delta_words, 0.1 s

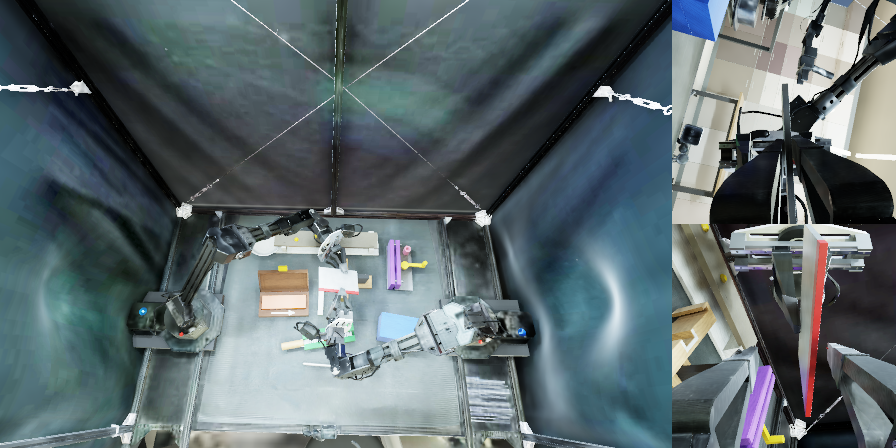R 27 1043 276, -3 14 99, 27 -95 15, 45. L 42 1044 350, 55 4 -84, 28 -95 14, 4. Camera 1239, 1 90 44, 100 -2 0

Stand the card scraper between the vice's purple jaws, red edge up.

R right 2 up 13 away 7 tipleft 2 open 1 L right 0 tipaway 0 close 4
